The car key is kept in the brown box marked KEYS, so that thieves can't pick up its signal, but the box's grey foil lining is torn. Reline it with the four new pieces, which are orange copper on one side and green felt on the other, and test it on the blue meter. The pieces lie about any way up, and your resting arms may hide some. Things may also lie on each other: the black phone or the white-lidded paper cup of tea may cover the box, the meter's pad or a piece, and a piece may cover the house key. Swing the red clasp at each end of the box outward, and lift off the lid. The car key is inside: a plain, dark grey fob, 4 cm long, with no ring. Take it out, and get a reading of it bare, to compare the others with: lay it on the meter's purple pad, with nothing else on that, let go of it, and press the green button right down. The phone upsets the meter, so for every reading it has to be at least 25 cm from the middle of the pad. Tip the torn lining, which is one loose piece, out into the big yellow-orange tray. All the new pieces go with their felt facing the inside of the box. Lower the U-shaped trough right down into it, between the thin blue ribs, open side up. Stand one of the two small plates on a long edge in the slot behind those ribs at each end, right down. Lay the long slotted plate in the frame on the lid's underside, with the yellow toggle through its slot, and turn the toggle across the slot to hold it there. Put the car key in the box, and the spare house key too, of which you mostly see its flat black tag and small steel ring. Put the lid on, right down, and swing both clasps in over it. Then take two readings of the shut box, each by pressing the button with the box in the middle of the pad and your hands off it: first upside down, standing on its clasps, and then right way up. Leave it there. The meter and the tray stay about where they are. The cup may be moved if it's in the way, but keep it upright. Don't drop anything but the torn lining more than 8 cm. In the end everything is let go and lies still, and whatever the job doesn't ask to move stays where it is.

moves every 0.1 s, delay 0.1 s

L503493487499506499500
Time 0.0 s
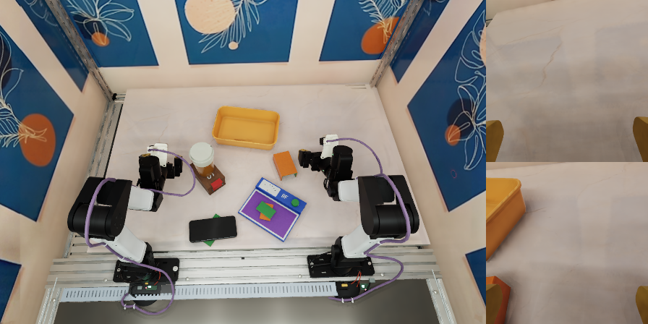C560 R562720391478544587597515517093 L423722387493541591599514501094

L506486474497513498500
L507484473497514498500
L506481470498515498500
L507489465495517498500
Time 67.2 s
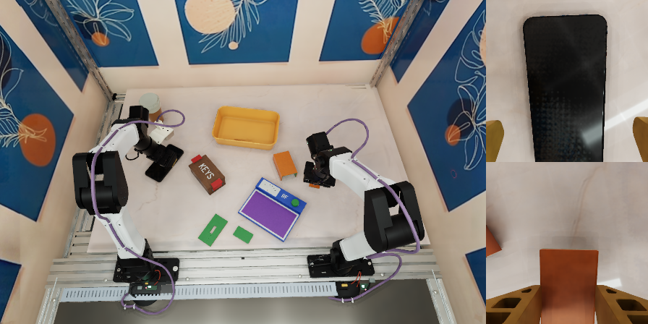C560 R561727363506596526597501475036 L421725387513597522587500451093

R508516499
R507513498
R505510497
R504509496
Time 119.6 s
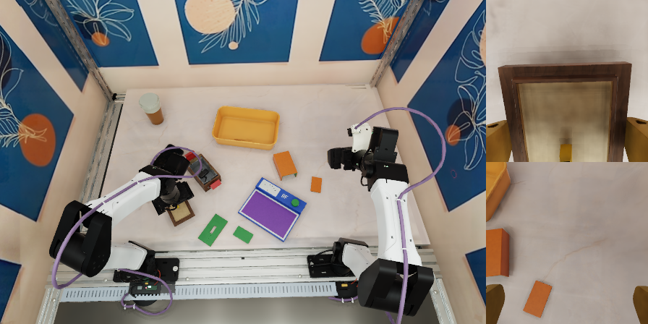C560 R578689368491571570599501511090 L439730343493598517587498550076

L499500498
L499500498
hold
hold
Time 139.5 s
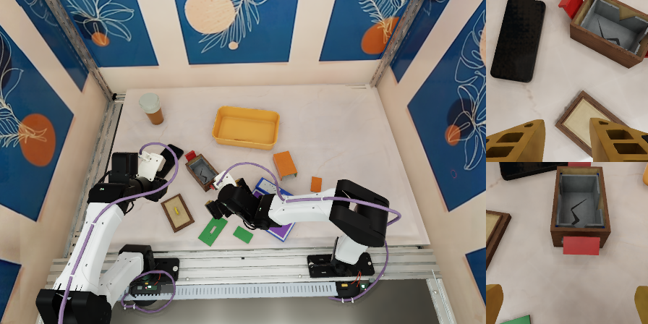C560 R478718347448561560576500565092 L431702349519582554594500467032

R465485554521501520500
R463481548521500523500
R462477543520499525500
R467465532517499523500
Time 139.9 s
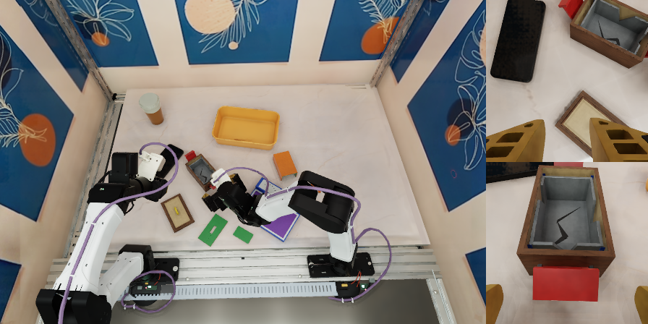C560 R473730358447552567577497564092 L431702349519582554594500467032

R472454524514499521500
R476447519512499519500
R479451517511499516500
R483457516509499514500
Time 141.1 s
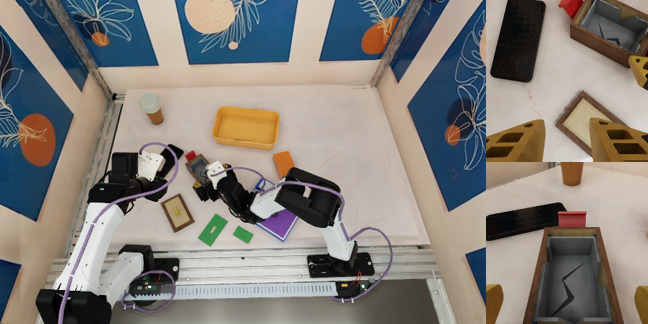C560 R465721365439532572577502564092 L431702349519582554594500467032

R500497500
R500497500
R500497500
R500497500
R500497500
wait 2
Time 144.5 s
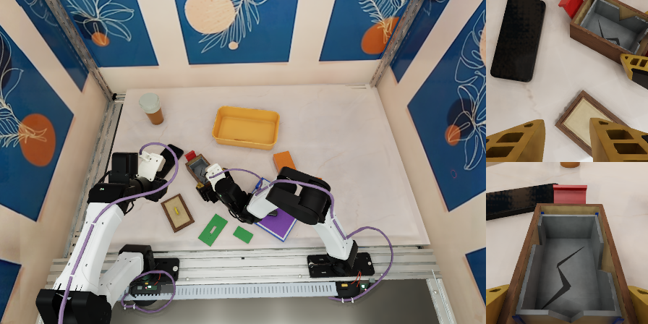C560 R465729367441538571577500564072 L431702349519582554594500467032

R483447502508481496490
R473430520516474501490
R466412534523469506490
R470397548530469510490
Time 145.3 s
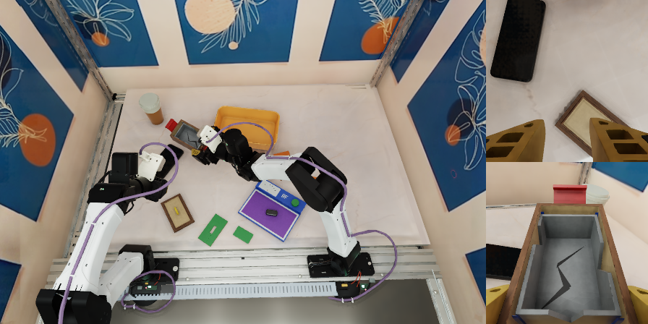C560 R459702392418523552547476585072 L431702349519582554594500467032

R519426545557473507490
R531430539560475506490
R539431534563477506490
R546442525565479504490
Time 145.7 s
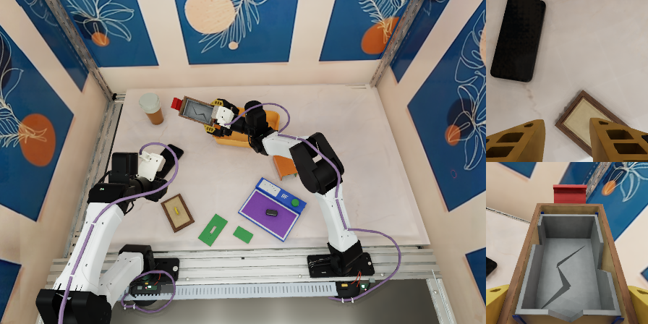C560 R468693413408505538529445578072 L431702349519582554594500467032

R551454518565481502490
R556473513563484498490
R560488512562486496490
R558496518557494494490
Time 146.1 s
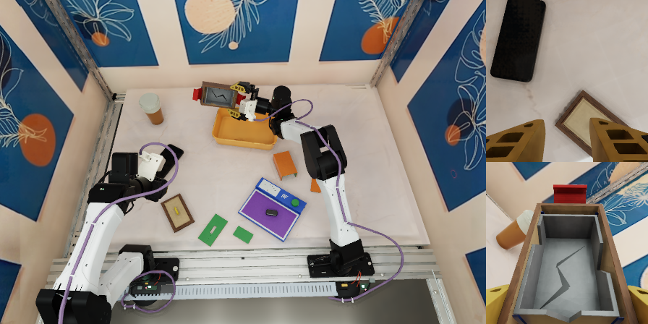C560 R490690428402490519517410540072 L431702349519582554594500467032

R555500525552502494490
R535495517549505495490
R517487508548505495490
R503480499547505496490
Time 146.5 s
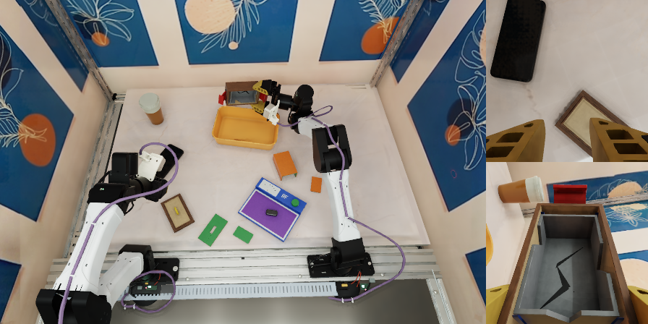C560 R506697436402490518512401506072 L431702349519582554594500467032

R494476495547504496490
R493476495546504496490
R493478496546505496490
R493479497543505496490
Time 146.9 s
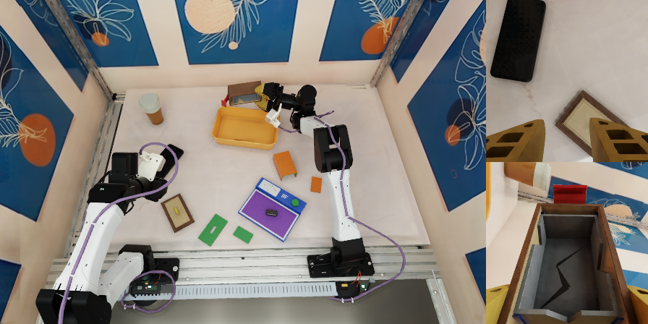C560 R508696436402489517505405470072 L431702349519582554594500467032

R494479498541505497490
R494480498531504498490
R494480498522503500490
R493481498515502501490
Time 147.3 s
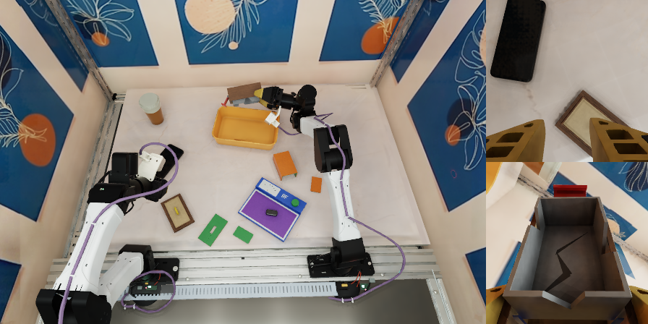C560 R508696436402489517499417444072 L431702349519582554594500467032

R494480498511501501490
R494481498509501502490
R494481498508501502490
R494482498507501502490
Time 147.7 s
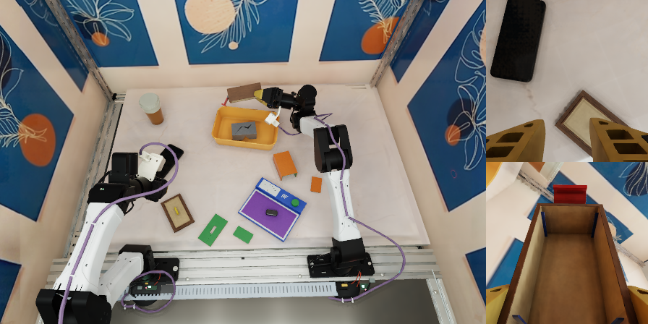C560 R507695436402489516499421439072 L431702349519582554594500467032

R495485499505501502490
R498488501504501501490
R501490502502502501490
R503493503
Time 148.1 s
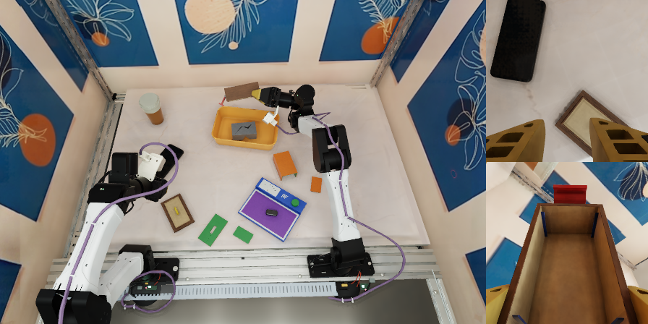C560 R505693435402487515500424435072 L431702349519582554594500467032

R503495502
R502496502
R502496501
R502497500
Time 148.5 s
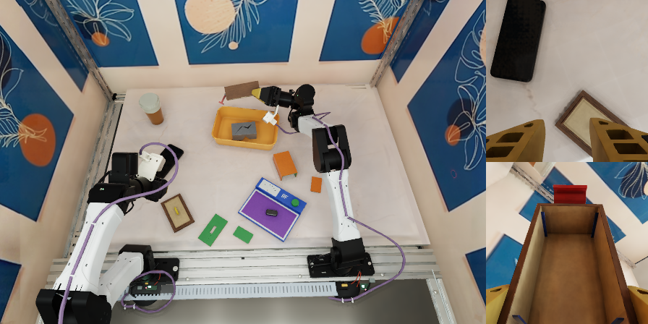C560 R505692436402487516500424435072 L431702349519582554594500467032

R502497500
R501497500
R501497499
R501497499
R501497499
R500497499
R500498499
hold
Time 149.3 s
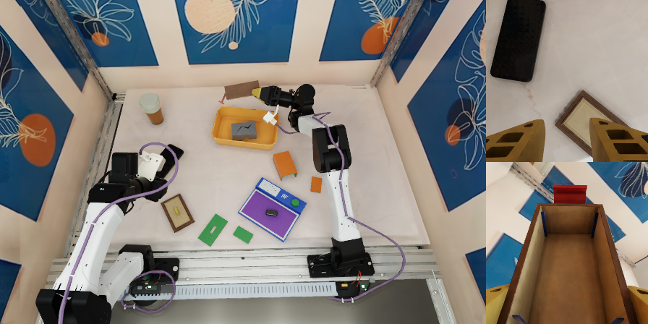C560 R505692436402486516500424434072 L431702349519582554594500467032

hold
hold
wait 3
R500501500480497503490
R500502500460494506490
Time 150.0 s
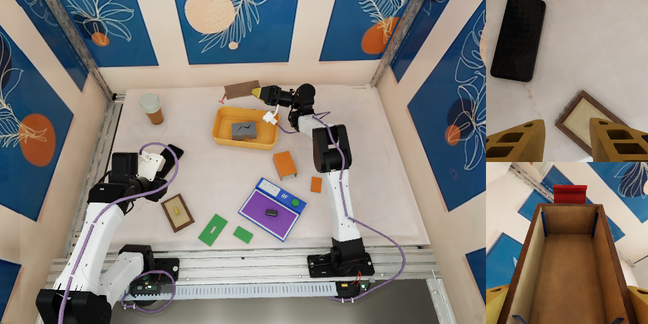C560 R505691436402486516500424435072 L431702349519582554594500467032

R500499499452493508490
R499496498452493508490
R497486491458494507490
R496478485464496505490
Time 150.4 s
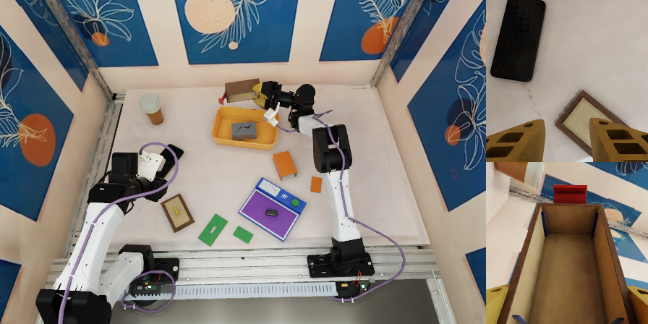C560 R506692435402487516508405470072 L431702349519582554594500467032

R494479477466497503490
R490482473468497502490
R486493470467497501490
R483505470466497500490
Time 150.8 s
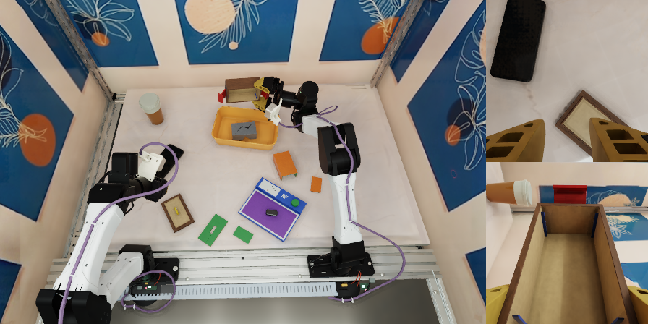C560 R506684428402490518511401501072 L431702349519582554594500467032

R484515470465497499490
R485518470464497498490
R486518469465497498490
R487517468466498498490
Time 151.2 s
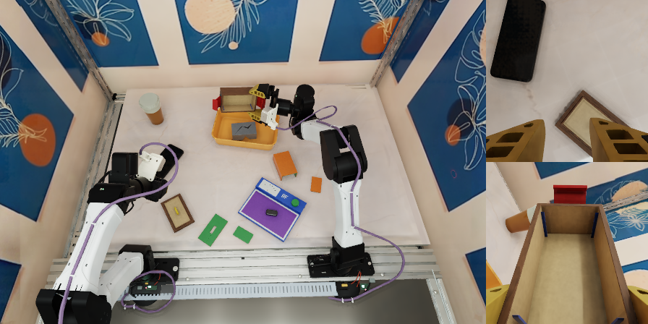C560 R501687416402498519509408537072 L431702349519582554594500467032

R487518467467498498490
R486520466467497497490
R486522466467497497490
R486523465467498496490
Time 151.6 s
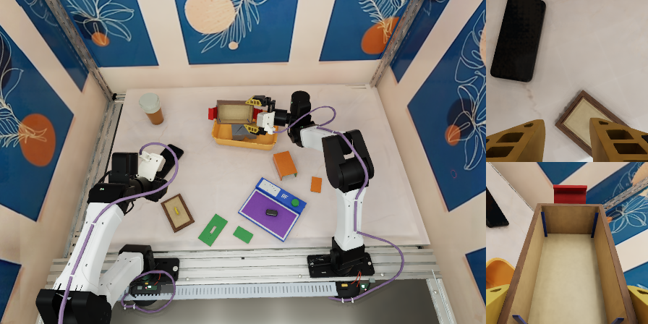C560 R498691406402507519506423563072 L431702349519582554594500467032

R486524463467498496490
R486525463467498496490
R486526462467498496490
R486527462468498496490
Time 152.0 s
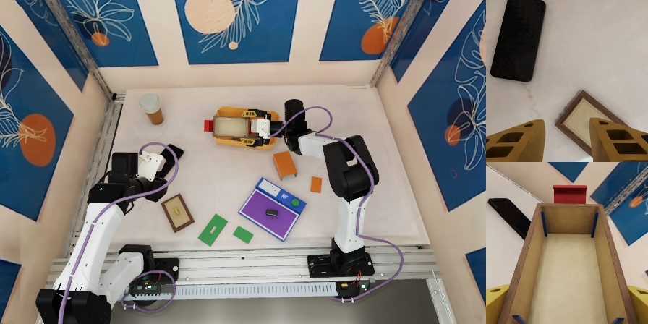C560 R495698395403518517504445583072 L431702349519582554594500467032

R487530462468499495490
R486531462469499495490
R486533462469499495490
R486535462470499495490
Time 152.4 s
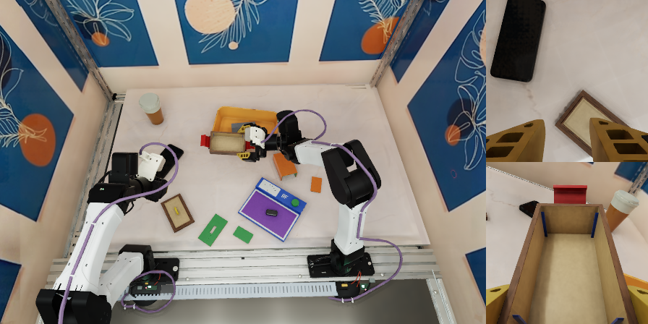C560 R492707385405530513504471596072 L431702349519582554594500467032

R485534461473498496490
R484531460476496497490
R485530466481495498490
R488532472486494499490
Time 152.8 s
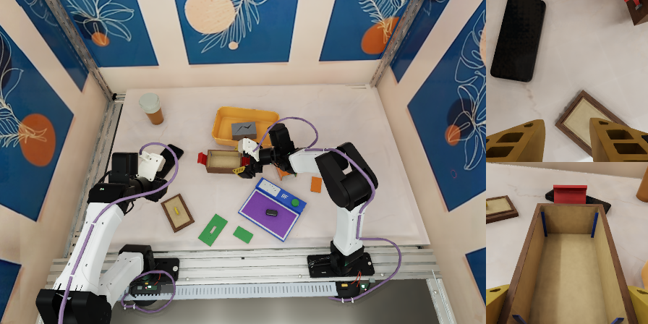C560 R489717375408538507504491600072 L431702349519582554594500467032

R492525482490495501490
R494521488492495502490
R494517492494495502490
R493515493495495503490
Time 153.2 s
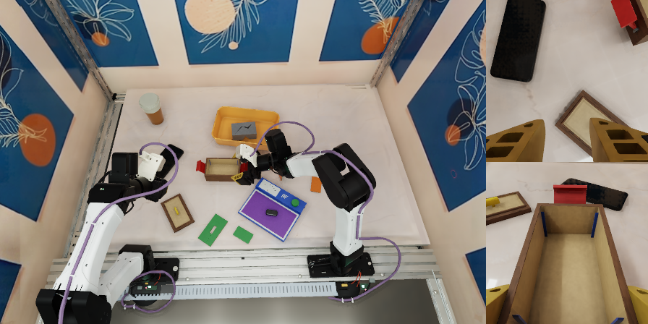C560 R488720371408540504503497600072 L431702349519582554594500467032

R493514493496495503490
R493514493496495503490
R494511492496495503490
R495504492497495503490
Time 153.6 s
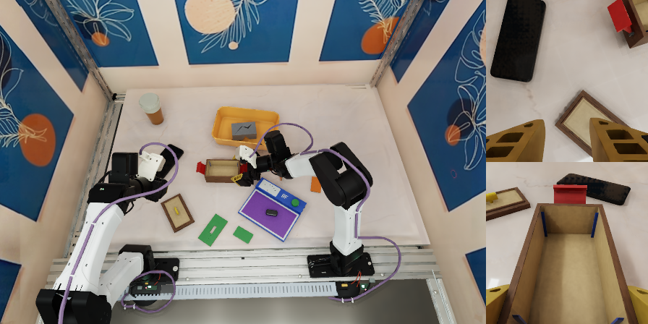C560 R487724371409541502503500600072 L431702349519582554594500467032

R496498494499496503490
R497496496500497503490
R498498498
hold
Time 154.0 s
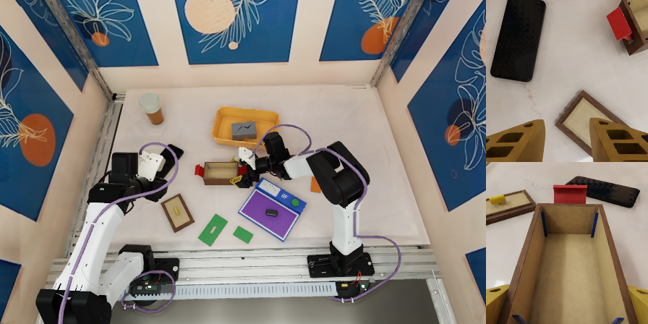C560 R486723369407538499500501600072 L431702349519582554594500467032

R501502500
R501502500
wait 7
R501506501
R500510501500500500490
R500512501
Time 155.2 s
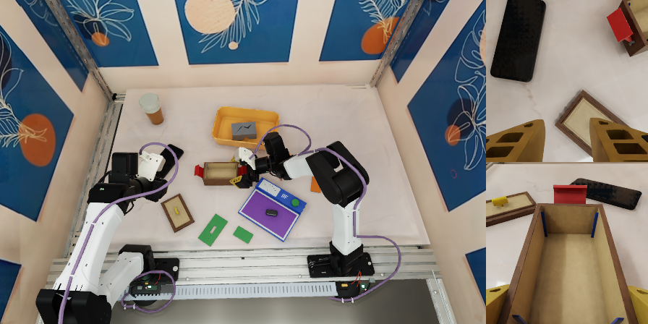C560 R486724369407537498499501600072 L431702349519582554594500467032

R500511501501500502490
R500507502
R500505501502500502490
R500505501
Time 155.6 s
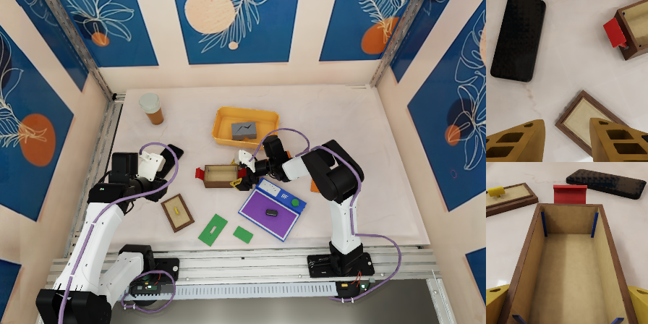C560 R486729369407538498499502600072 L431702349519582554594500467032

R500504501
R500502500
R501502500
R501502499
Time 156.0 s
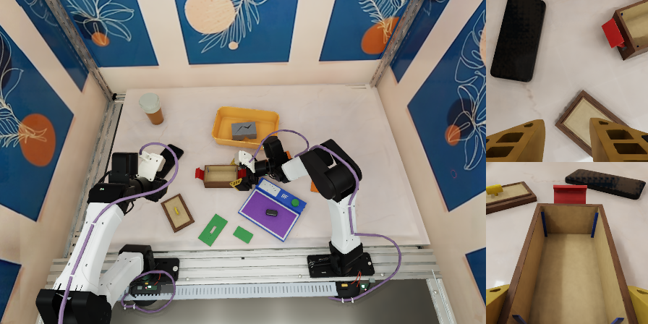C560 R486729369407537499499501600072 L431702349519582554594500467032

R502502499
R502502499500500501522
R501502499499500501522
R501502500499500500515
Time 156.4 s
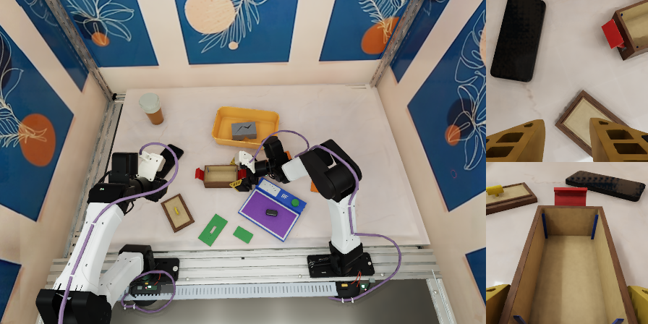C560 R485728369406535498498499600092 L431702349519582554594500467032

R502505500
R503505500
R502505500
R502504499
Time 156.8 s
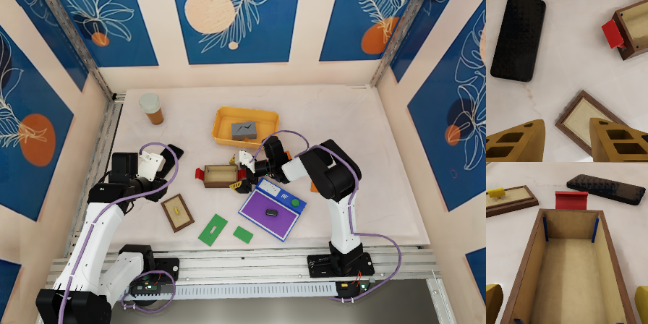C560 R485729369406535498498500600092 L431702349519582554594500467032

R502504499
R502504499
R501503500
R501503499
R501503500
R501502500
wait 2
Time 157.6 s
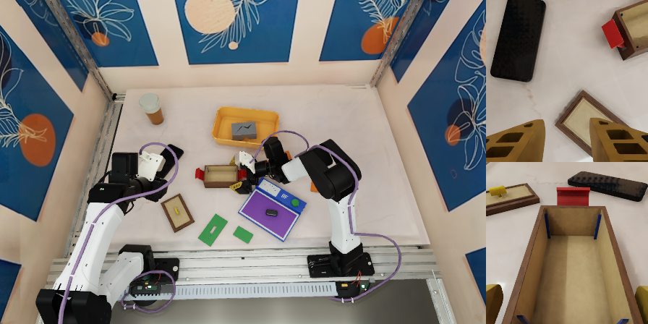C560 R486729369407536497498501600092 L431702349519582554594500467032

hold
hold
R509483496497500498500
R517466491493500496500
R526452497493508493500
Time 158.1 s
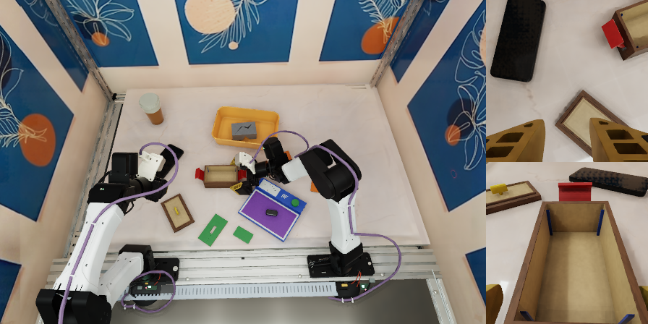C560 R487730367408539495498508600092 L431702349519582554594500467032

R532440508496517491500
R538449512495526488500
R543466513490532484500
R545481510487534483496
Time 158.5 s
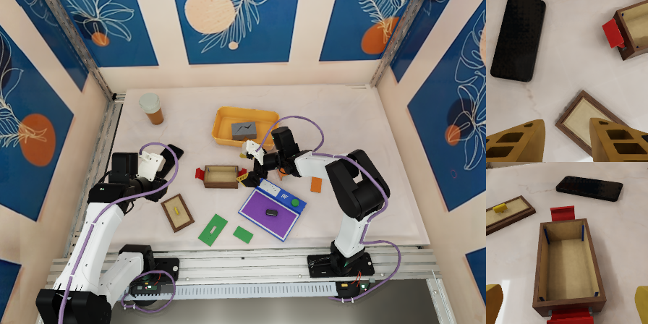C560 R495714369411545508514508599092 L431702349519582554594500467032

R546486509487535483500
R546489508489534484494
R546489509490534485500
R546491509491534485495
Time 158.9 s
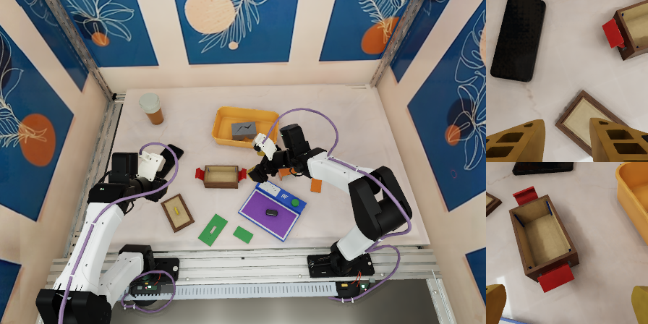C560 R508711371429564529549515586086 L431702349519582554594500467032

R546491510492534485500
R544490512494534486495
R543486514496534487500
R541482518499534488500
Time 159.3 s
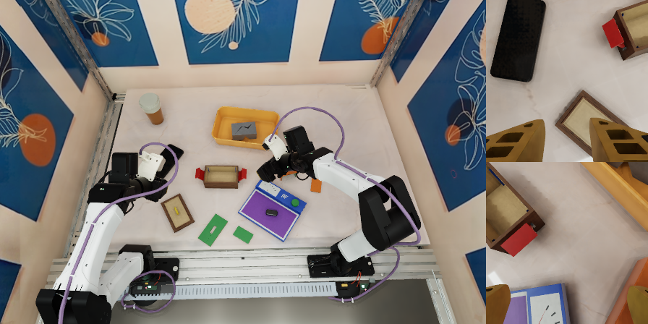C560 R521715371452579537574514566080 L431702349519582554594500467032

R539480520502533489500
R536483523504532491500
R534487524505532492500
R522493530508524497500
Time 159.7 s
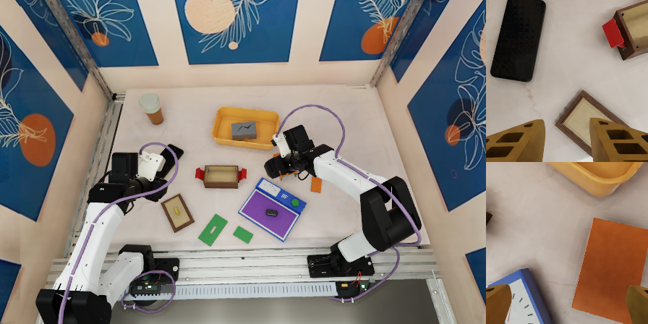C560 R531716374474586545591506542080 L431702349519582554594500467032

R511499536511517500500
R507515527508511500500
R507525517506508500500
R507517511505506500500
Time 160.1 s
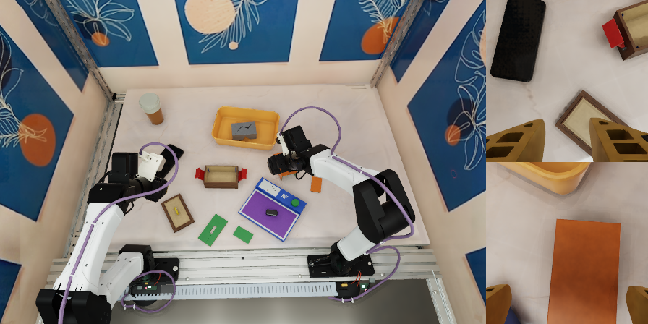C560 R534723378482586547595503532080 L431702349519582554594500467032

R505503513507505501500
R501488518509504502500
R500485518510504503500
R501487515508504502500
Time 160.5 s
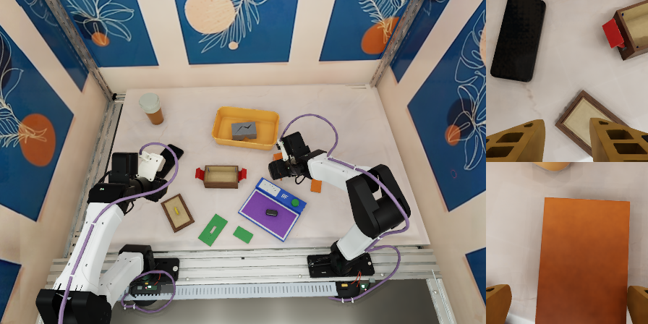C560 R535728377483587546595502531080 L431702349519582554594500467032

R502487515508504502500
R502489512507503501500
R501491508505502501500
R500493504503501501500
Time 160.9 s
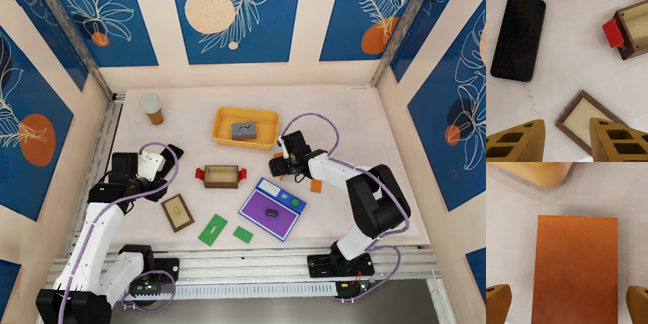C560 R535727380484585551596502528080 L431702349519582554594500467032

R500494502
R500495501
R500495500
R499495500
R499496500
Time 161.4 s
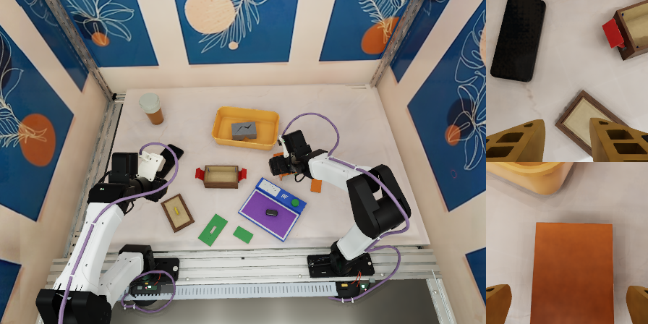C560 R535726381484584552596502527080 L431702349519582554594500467032

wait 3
R501506502498501499500
R502511504496502498500
R502516504495501497500
R501522504493501496500
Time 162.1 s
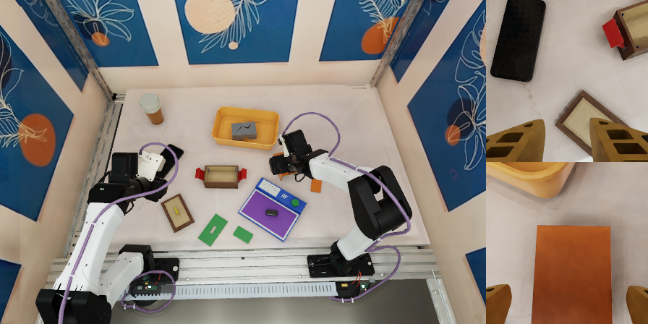C560 R535726381484584552596502527080 L431702349519582554594500467032

R500520503494501497500
R500514503495501498500
R500508502497500498500
R500507503497500498500
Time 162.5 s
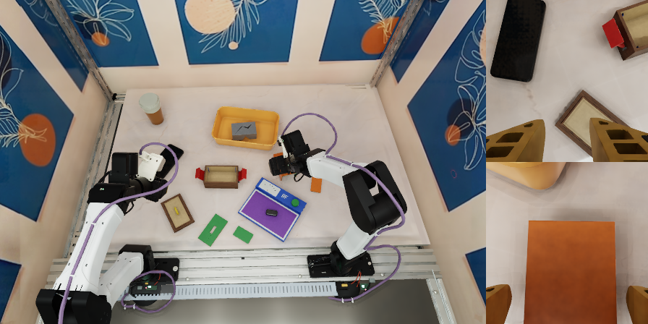C560 R535729381485586549596501526080 L431702349519582554594500467032

R500508502497500498495
R500508502497500498495
R501508500497500498492
R502506498498500498492
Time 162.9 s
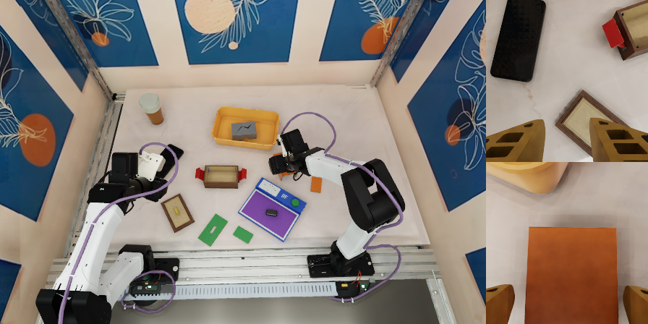C560 R535730382485586549596501526074 L431702349519582554594500467032

R502504498498500499492
R501502499499500499492
R501501499499500500492
R500501499500500500492
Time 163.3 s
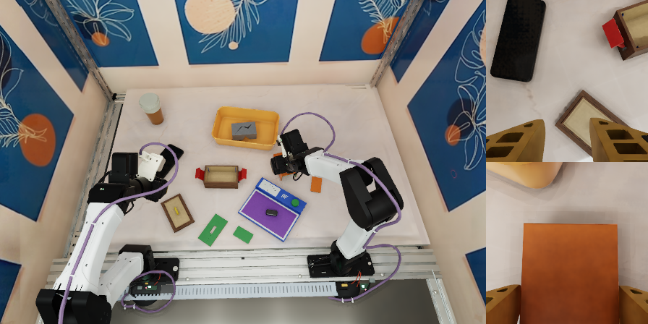C560 R535731382487587548597501526063 L431702349519582554594500467032

R500500499500500500492
R500500499500500500495
R500500499500500500495
R503487490496500499506 L506481512516503504500
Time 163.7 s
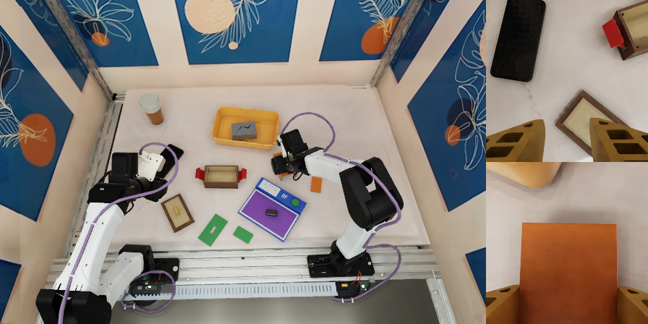C560 R536731382487587548597501526061 L431702349519582554594500467032

R506474480492500499500 L512462524533506507500
R494462468488501510500 L525452526545512509514
R481452459486503522500 L532448526549516509514
R473449456486504529500 L539452522548519509521
